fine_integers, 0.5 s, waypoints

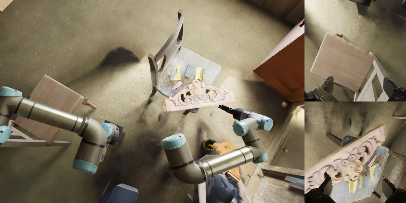R 444 -397 295, 25 53 -81, -13 85 51, 88. L -138 681 531, 8 11 -99, -94 -32 -11, 88. Camera 43 -49 1529, 21 9 -97, 38 -92 0
44449,-39744,29501,-791,27514,7873,8759,-13816,68147,53066,-24450,17458,-71,8760

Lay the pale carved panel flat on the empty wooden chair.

49454,-42886,13155,980,23937,16632,8760,-13821,68154,53059,-24459,17453,-77,8760
